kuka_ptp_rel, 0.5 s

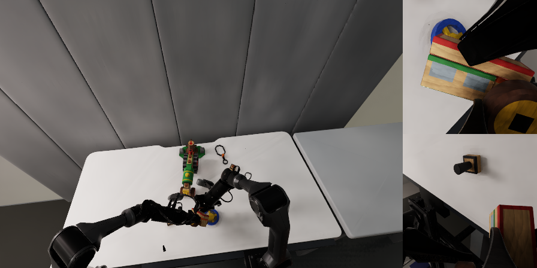R joints 20 110 -58 52 61 -22, 236 -41 114, -27 64 -72, 0 -75 -67, 31. L joints -40 89 -42 -75 33 38, 184 -18 157, -1 -75 -66, -24 -64 73, 51. Camera -75 -47 1007, 65 -4 -76, -9 -100 -3

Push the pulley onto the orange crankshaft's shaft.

R: GRIP(0.0)
L: PTP_REL {A1 -0.21, A2 0.62, A3 -0.13, A4 -0.80, A5 -0.26, A6 0.75}
L: GRIP(10.8)
